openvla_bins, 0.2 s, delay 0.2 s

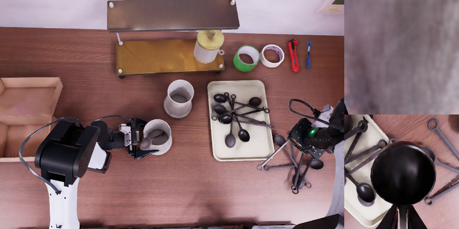R 366 73 748, -11 9 99, 73 68 2, 11. L -59 79 824, 99 -6 12, 9 95 -28, 84. Camera 864, 5 -29 -96

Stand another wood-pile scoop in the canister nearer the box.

110 124 121 141 124 113 0 128 128 128 128 128 128 191
